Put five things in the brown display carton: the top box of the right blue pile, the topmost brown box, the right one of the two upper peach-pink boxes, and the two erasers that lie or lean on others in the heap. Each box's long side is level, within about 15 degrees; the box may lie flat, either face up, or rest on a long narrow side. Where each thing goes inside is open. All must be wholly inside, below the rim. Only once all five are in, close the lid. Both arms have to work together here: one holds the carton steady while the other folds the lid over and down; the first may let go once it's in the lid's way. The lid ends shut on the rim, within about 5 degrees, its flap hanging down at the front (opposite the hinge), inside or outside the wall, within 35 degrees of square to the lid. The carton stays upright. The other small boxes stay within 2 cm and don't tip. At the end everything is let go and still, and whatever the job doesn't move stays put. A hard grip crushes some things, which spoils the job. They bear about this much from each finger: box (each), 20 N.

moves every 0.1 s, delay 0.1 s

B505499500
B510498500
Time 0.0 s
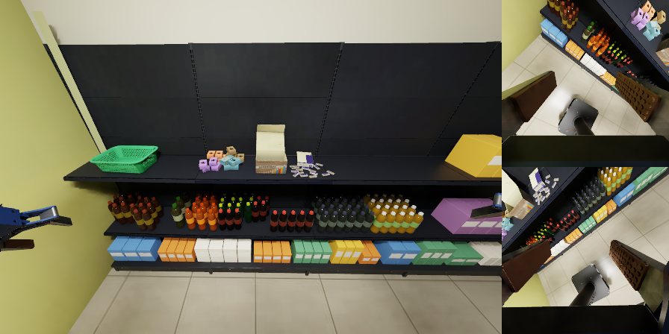C532 R628579307501583555578534448076 L379594316499583556580468550076 E500532

B515497500
B518497499
B519497499
B519497499
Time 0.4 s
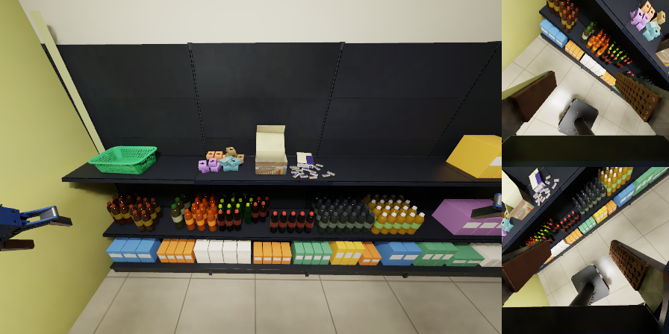C532 R632575309501583555579534448076 L383591315499583556580468551076 E500532

B519496499
B519496499
B519496499
B519496499
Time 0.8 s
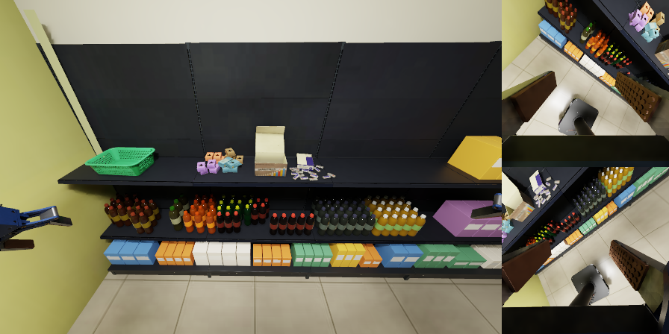C532 R629577309501583555579534448076 L380593317499583556580468550076 E500532

B519497500
B519497500
B519497499
B519496499
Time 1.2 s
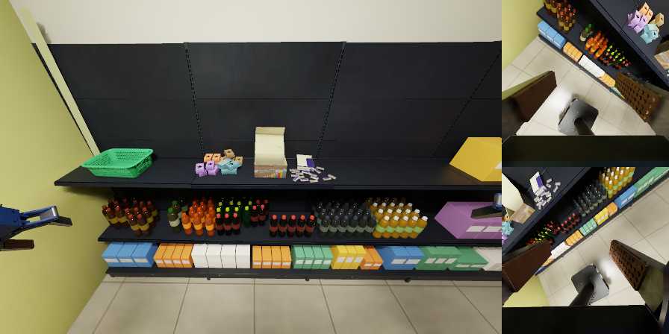C533 R629575311501583555579534448076 L380591318499583556580468550076 E500532

B519496499
B519496499
B519496499
B519497499
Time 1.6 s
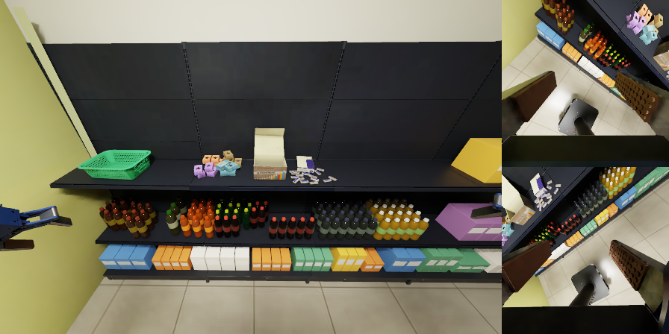C532 R628571314501583555579534448076 L379587322499583556580468550076 E500532

B519497499
B519497499
B519496499
B519496500
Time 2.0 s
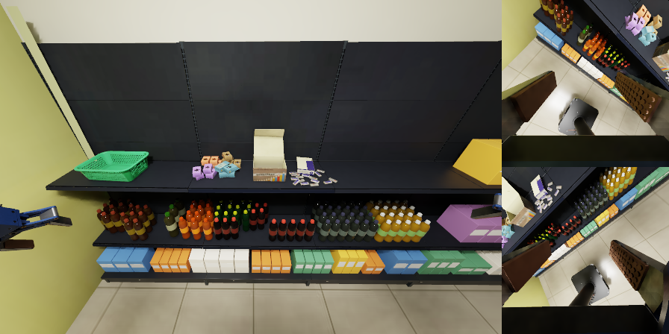C532 R628573309501583555578534447076 L379589320499583556581468549076 E500532

B519496500
B519496499
B519497499
B519497499
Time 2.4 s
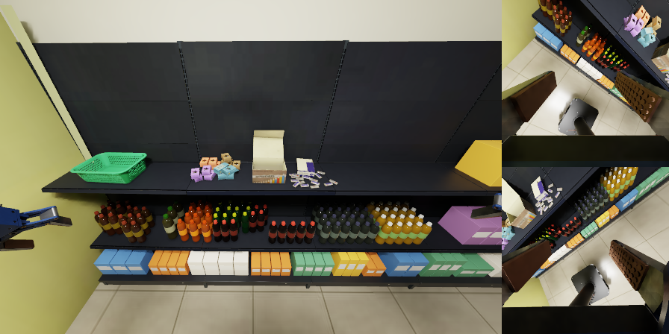C532 R628577310501583555579534448076 L379592318499583556580468550076 E500532

B519497499
B519496499
B519496499
B519496500
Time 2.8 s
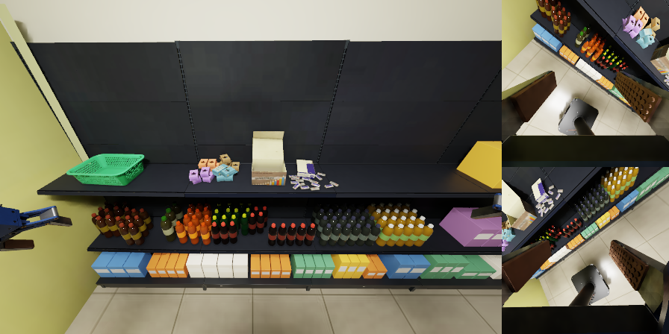C533 R626578314500583555579534449076 L378594319498583556580468551076 E500532

B519496500
B519497499
B519497499
B519497499
